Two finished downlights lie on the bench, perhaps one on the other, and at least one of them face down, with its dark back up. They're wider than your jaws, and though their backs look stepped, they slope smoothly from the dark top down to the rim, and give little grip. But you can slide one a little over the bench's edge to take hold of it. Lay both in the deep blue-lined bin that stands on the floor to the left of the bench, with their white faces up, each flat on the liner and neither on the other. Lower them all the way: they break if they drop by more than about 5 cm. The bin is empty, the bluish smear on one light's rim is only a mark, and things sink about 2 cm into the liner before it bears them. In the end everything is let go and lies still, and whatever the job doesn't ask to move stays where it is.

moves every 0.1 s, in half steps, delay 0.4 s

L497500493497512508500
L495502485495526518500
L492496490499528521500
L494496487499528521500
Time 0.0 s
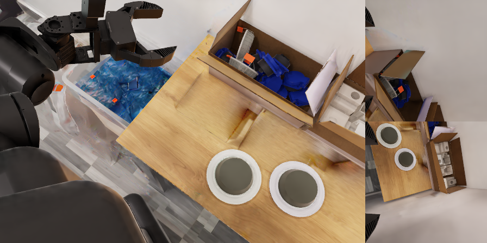C569 R553559218543581539567500426094e469517150 L499625351592526531531504405095e398648280

L498500482499528521500e466446590
L501498479499530521500e466438585
L498504477500530522500
L501502472500530522500
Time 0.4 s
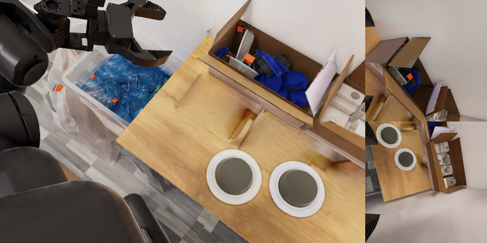C569 R553559218543581539567500426094e469517150 L499626347592536516516503401095e395645291

L504504464503530521500
L508502462504530519500
L509504456504532519500e496428564
L509504456504532519500e502424563
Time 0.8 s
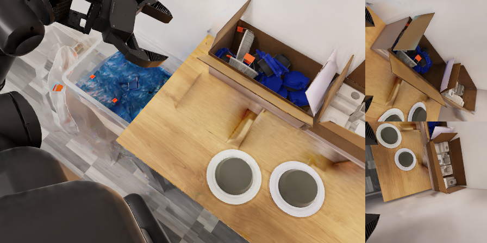C569 R553559218543581539567500426094e469517150 L498626341586551493490502401095e389632311

L510510452506530520500
L513512444507532519500
L519516441507530514487
L523522439507526514487
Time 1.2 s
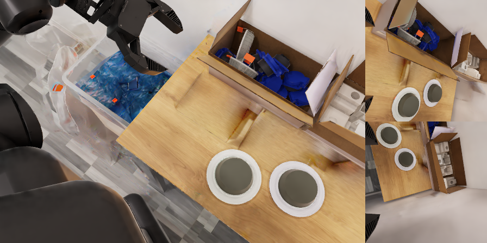C569 R553559218543581539567500426094e469517150 L500626333574563476467502406095e389619324

L520520447507520512489
L522522452506518509480
L526526445505518508485
L522528448503516509489
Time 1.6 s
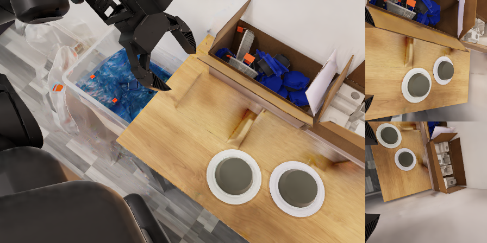C569 R553559218543581539567500426094e469517150 L502628323560572466449501414093e392607334

L511520472505510508495
L509520479503508507484
L513518473502508504484
L508520477503506507488e537448505
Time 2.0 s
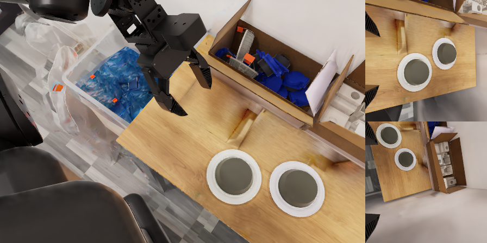C569 R553559218543581539567500426094e469517150 L509633309549577460436501423070e400587343

L507514478502506504495e533468505
L508512481
L505510484501504503500
L503506488
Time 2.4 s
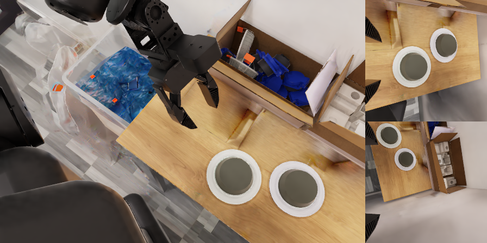C569 R553559218543581539567500426094e469517150 L511636304545580459432501427057e405567345

L505506492
L505506489502502501500
L505506489502504501500
L504504491
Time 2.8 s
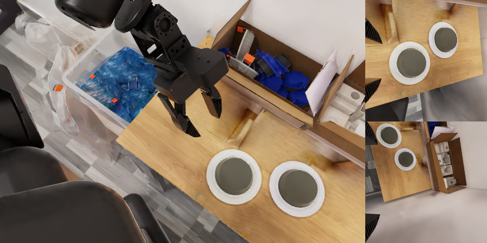C569 R553559218543581539567500426094e469517150 L513639300542581459429500429053e412561346

L502502497
hold
hold
hold
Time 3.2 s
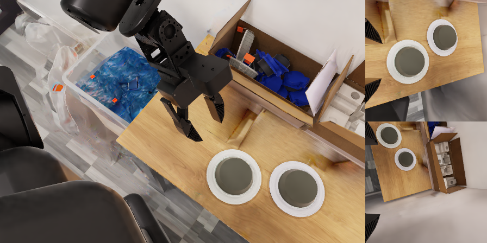C569 R553559218543581539567500426094e469517150 L514640298541582459428500430053e415557346

L520504477506502509500
L540510457513502516500
L547512450520502518500
L527510470512502510500
L529512471512504508500
L538522460513500513500
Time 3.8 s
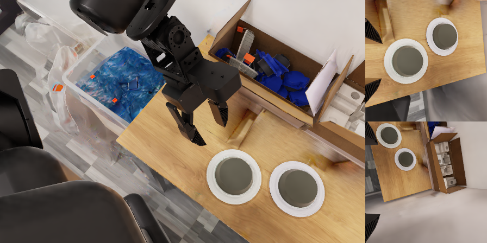C569 R553559218543581539567500426094e469517150 L515640296539583460429499430053e420553345

L545524448515502514500
L529516471509502508500
L527518472508502505500
L536530464511498509500
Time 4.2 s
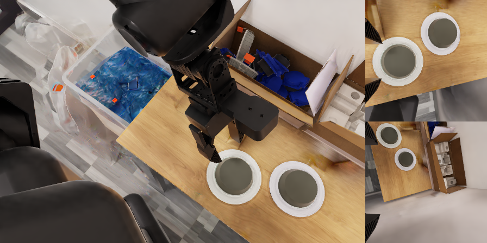C569 R553559218543581539567500426094e469517150 L524643287529591470428500430053e445539337

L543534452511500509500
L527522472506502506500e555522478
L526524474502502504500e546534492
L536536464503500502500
